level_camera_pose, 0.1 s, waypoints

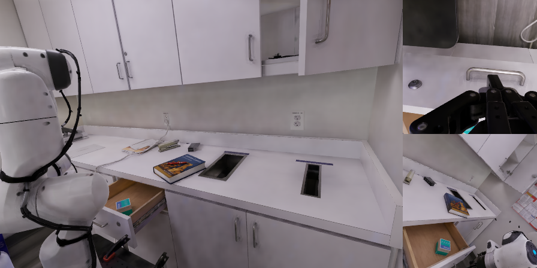R -598 526 750, 27 95 15, -84 16 52, 0. Camera 492, -3 27 96, 99 10 0
R351631437527595515416516552000

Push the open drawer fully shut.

R348646439527595513416517551000
